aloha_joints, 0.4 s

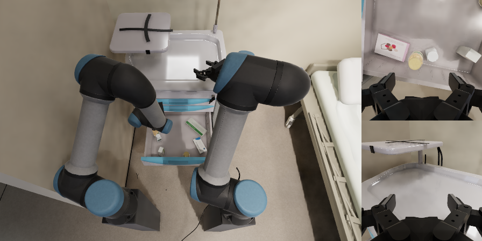R joints -198 -59 97 -14 34 -200, 691 -120 140, 74 63 -23, 64 -77 0, 85. L joints -203 -40 118 -169 -90 55, 521 170 -188, 1 0 -100, -98 -19 -1, 85. Camera -123 -28 938, 51 2 -86, 0 -100 -2
[-3.551, -0.697, 2.060, -2.941, -1.569, 0.965, 1.00, -3.452, -1.023, 1.686, -0.248, 0.598, -3.490, 1.00]

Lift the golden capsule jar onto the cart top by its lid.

[-3.548, -0.544, 2.066, -3.095, -1.574, 1.042, 1.00, -3.452, -1.023, 1.686, -0.248, 0.598, -3.490, 1.00]
